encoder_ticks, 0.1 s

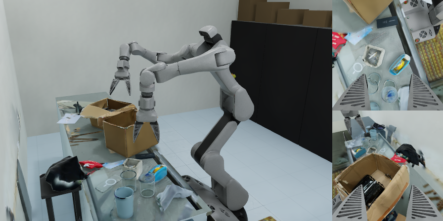R joints -18 -67 -14 -113 27 -57 71, 539 -200 322, 29 60 -74, 91 -42 0, 119. L joints -64 64 126 -96 -13 9 -73, 529 339 226, 3 -4 -100, -95 30 -4, 112. Base. Camera 920 1648 885, -33 -88 -34, -93 36 0
1843,1288,1890,760,2357,1403,2859,119,1314,2779,3478,957,1898,2150,1215,112,0,0,2048

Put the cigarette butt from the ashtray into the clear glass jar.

1843,1288,1890,760,2357,1403,2859,119,1352,2698,3490,1053,1920,1972,1254,67,0,0,2048
